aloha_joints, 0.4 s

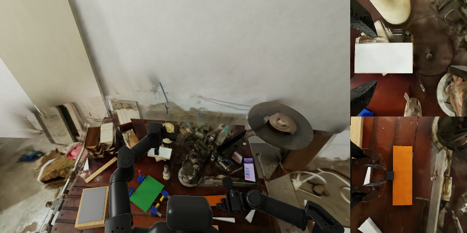R joints -95 -84 114 -144 -137 29 -65, 261 -236 70, 20 3 -98, 13 -99 0, 25. L joints -89 21 -97 -52 5 24 -78, 614 186 84, 0 0 -100, -99 12 0, 94. Camera -92 34 1226, 68 4 -74, 7 -100 1
[-1.545, 0.361, -1.690, -0.900, 0.089, 0.425, -1.369, 1.00, -1.651, -1.462, 1.991, -2.512, -2.394, 0.511, -1.133, 0.26]

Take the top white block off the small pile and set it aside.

[-1.502, 0.335, -1.693, -0.838, 0.085, 0.391, -1.330, 1.00, -1.651, -1.462, 1.991, -2.512, -2.394, 0.511, -1.133, 0.27]
